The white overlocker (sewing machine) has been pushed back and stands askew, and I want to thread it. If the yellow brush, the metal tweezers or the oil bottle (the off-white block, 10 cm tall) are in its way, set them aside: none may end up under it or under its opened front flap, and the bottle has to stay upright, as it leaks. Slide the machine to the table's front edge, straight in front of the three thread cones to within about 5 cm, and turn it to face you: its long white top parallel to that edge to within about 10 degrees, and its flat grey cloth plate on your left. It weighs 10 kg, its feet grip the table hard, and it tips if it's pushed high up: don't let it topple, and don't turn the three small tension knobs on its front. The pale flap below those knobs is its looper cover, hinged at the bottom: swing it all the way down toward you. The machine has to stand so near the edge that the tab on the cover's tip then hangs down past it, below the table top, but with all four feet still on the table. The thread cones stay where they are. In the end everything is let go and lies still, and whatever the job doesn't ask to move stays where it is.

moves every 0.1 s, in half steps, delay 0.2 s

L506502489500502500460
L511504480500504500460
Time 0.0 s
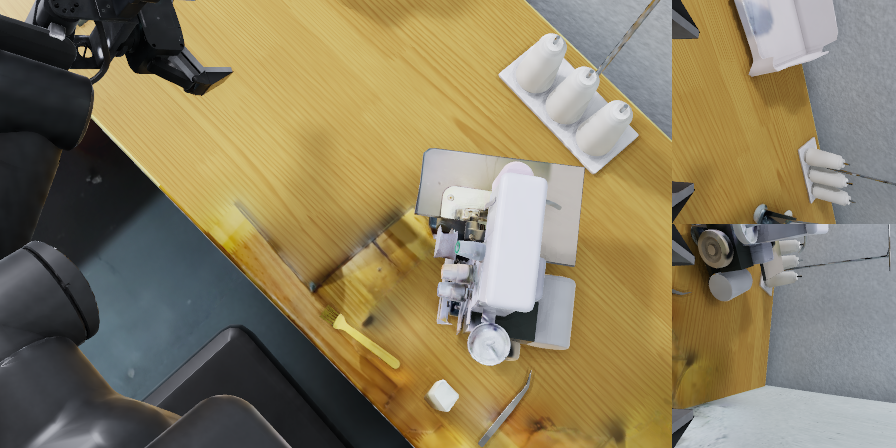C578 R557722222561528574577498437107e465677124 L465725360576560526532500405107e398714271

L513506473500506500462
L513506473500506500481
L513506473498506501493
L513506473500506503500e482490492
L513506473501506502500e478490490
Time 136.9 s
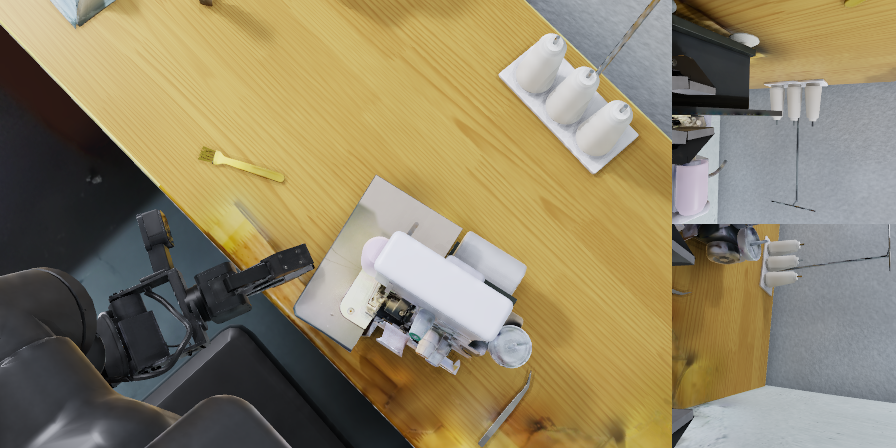C578 R557722222561528574577498437107e465677124 L489737293591501540501400499029e370690252

L497500500
L497500500
L497500500
L494500500
L494500500
hold
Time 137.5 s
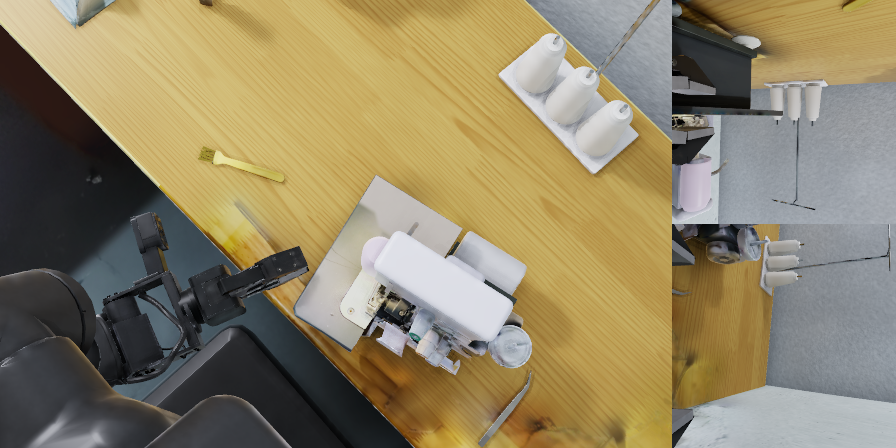C578 R557722222561528574577498437107e465677124 L487737293591501540501400499029e369688251

hold
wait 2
L497500500
hold
hold
L497500500
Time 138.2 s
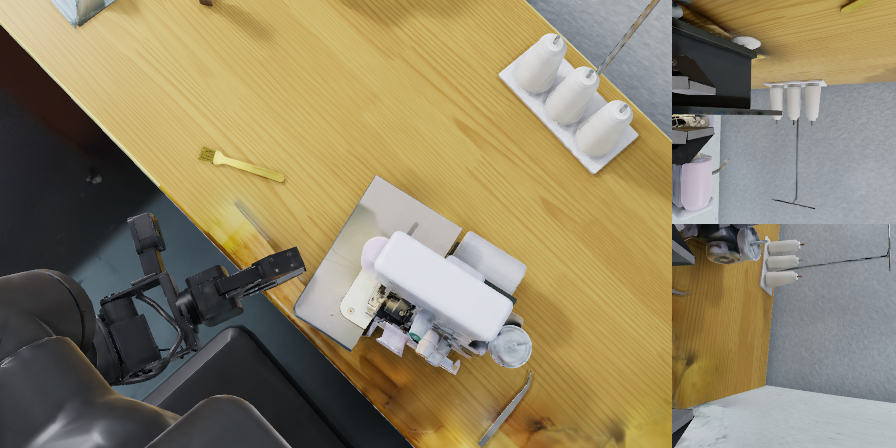C578 R557722222561528574577498437107e465677124 L486737293591501541501400499029e369688251

hold
L499500498
L499500498
L502500499
L504500502
L504500502
L508500503
L510500502
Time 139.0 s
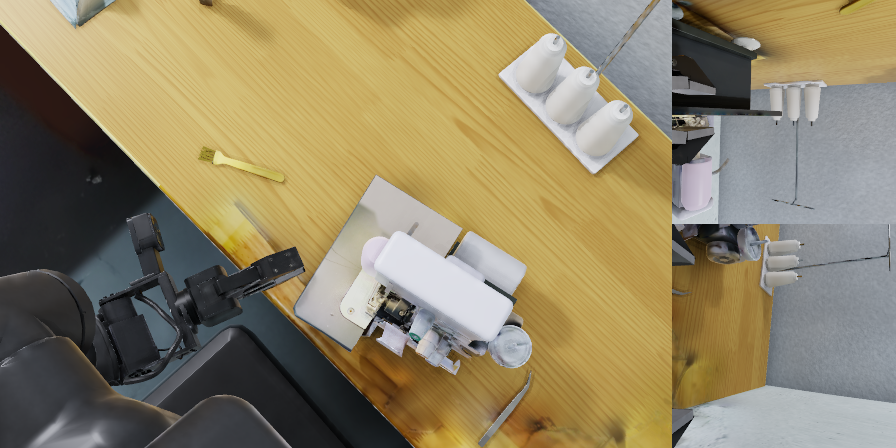C578 R557722222561528574577498437107e465677124 L486738293591501541502400499029e369687251

L514500504
L500500500
L500500500
hold
hold
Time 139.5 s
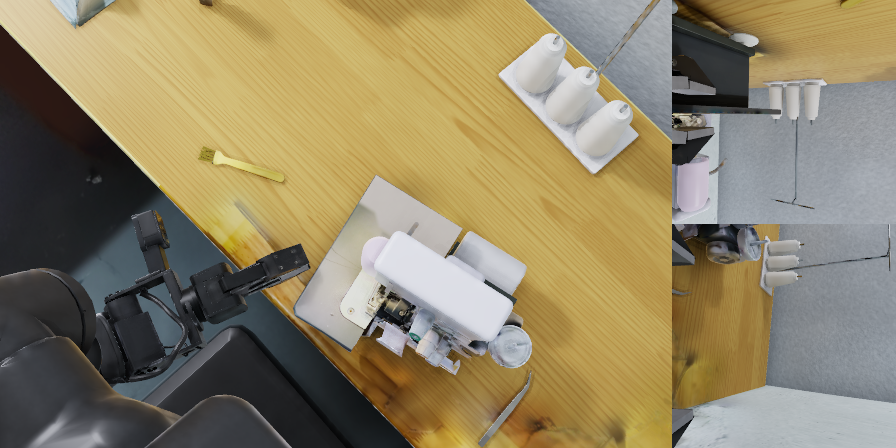C578 R557722222561528574577498437107e465677124 L487737293591501541501400499029e370689252

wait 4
L507502502
L514502504
L517500504
L515500502
L514500504
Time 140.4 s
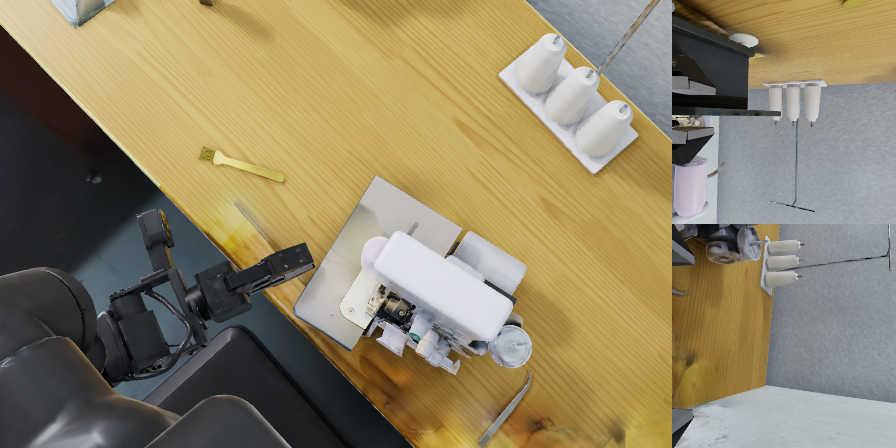C578 R557722222561528574577498437107e465677124 L489738294591501541502400500029e371690252

L513500502
L510500502
L510500502
L510500502499500498500
L510500502
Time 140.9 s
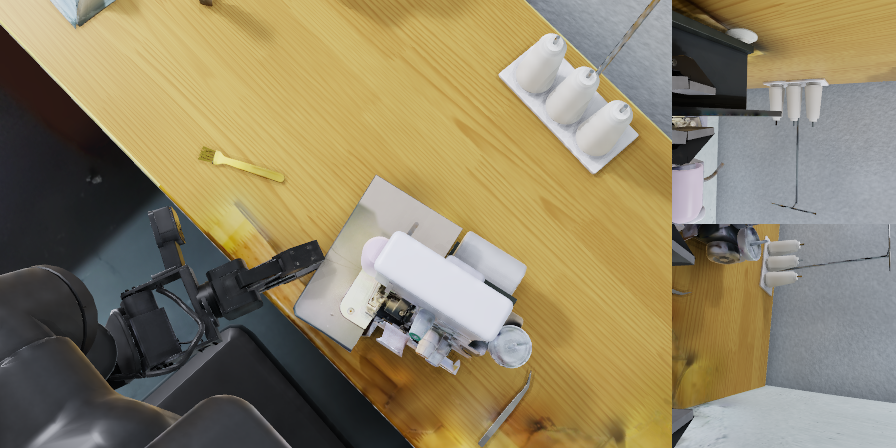C578 R557722222561528574577498437107e465677124 L492738295591501541501400499029e372692252

L510500502
L510500502
L510500502
L508500503
L508500503
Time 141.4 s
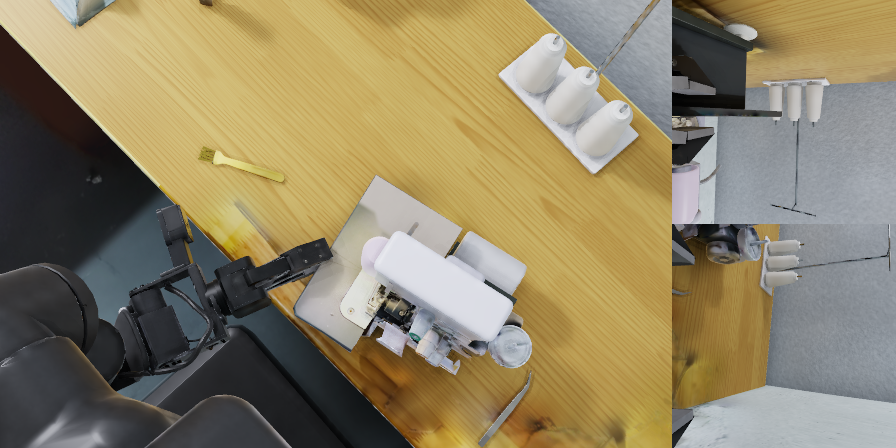C578 R557722222561528574577498437107e465677124 L495738295591501541501400500029e374694252

L508500503
L510500502
L506500500500500500471
L502500499500500500471
L500500500500500500483
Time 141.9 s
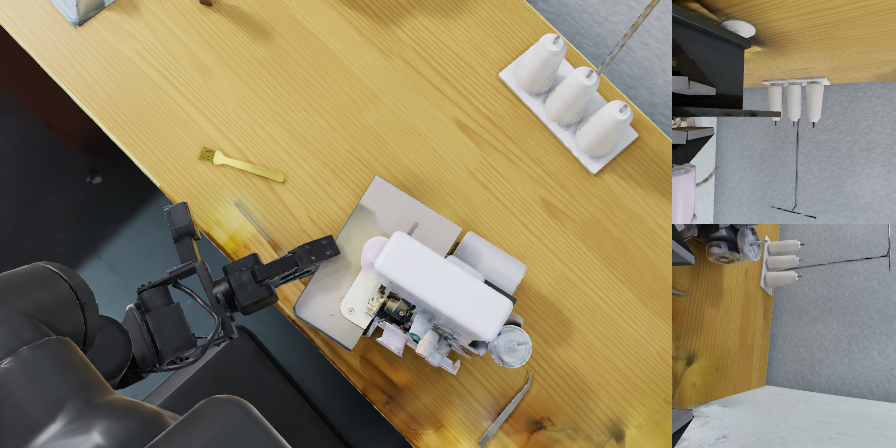C578 R557722222561528574577498437107e465677124 L497738296591501541501400500023e375696252

L500502500500500500493
L500502500500500500493
L500502500500500500493
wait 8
L503494500500502497493
L507486499502502496493
L510478499503502495493
L511470498503502492493
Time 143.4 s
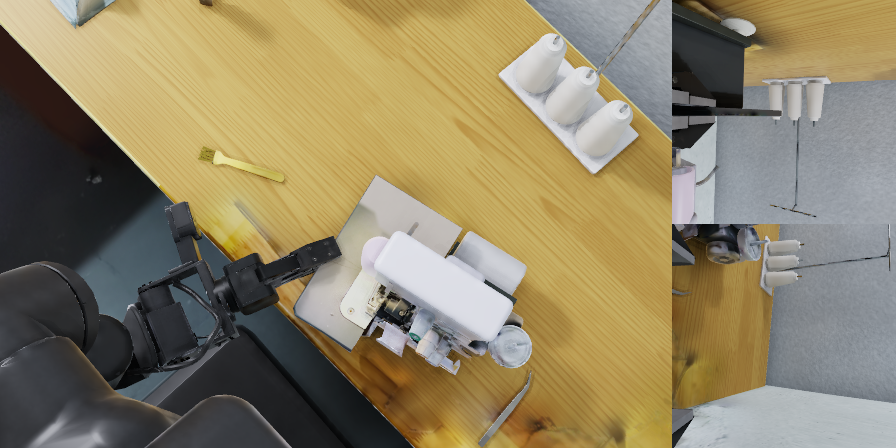C578 R557722222561528574577498437107e465677124 L497738296591500541500400500008e375696252

L513464497505502490493
L515456495505504488493
L519452494506504489493
L523446493508504491493
L526442490510504494493
L525438486512504495492
L522438486510504496492
L521438484510504496492
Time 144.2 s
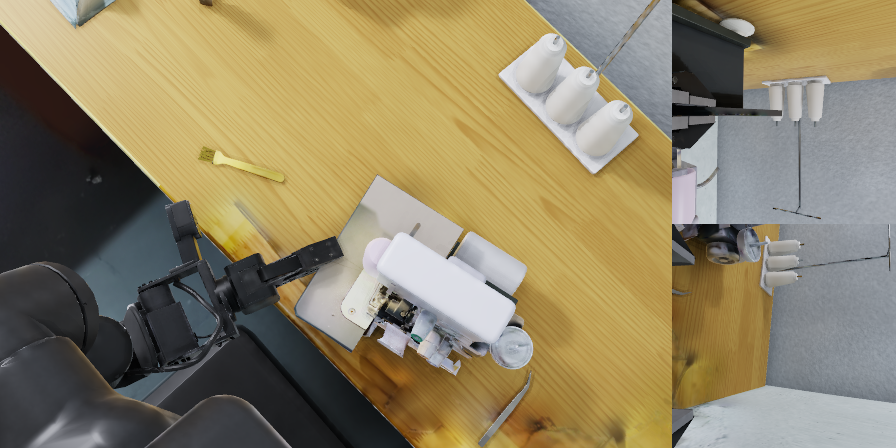C578 R557722222561528574577498437107e465677124 L498737296591503540504400497009e375696252

L524440485510502496492
L528440486510502496492
L529440488509504495492
L525442486510504496492
L520450493509508495492
